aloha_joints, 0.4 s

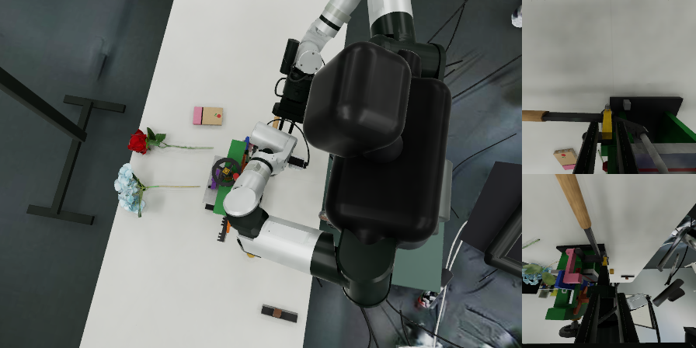R joints -34 -87 66 -122 -112 17 10, 202 -170 189, 8 68 -72, -100 9 -3, 21. L joints -90 14 -97 -86 -114 -66 -12, 228 -66 113, 1 0 -100, 1 100 0, 22. Camera 198 234 1250, 5 -22 -97, -98 -22 0
[-1.571, 0.245, -1.690, -1.499, -1.982, -1.152, -0.207, 0.25, -0.601, -1.521, 1.159, -2.133, -1.962, 0.289, 0.183, 0.24]

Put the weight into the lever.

[-1.605, 0.272, -1.665, -1.560, -1.961, -1.184, -0.228, 0.26, -0.601, -1.521, 1.159, -2.133, -1.962, 0.289, 0.183, 0.24]
